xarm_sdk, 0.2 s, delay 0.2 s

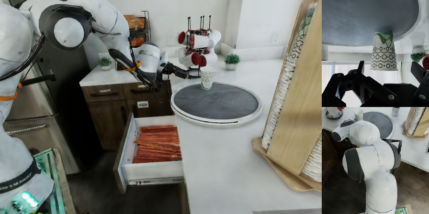R 836 68 131, 84 -35 -43, 39 92 1, 88. Camera 197 -593 459, 47 73 -50, 81 -58 -7
arm.set_servo_cartesian([835.6, 68.4, 131.2, 179.0, 64.8, 156.4])
arm.set_gripper_position(850)

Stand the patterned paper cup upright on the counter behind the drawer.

arm.set_servo_cartesian([844.3, 72.8, 136.2, 180.7, 65.7, 158.9])
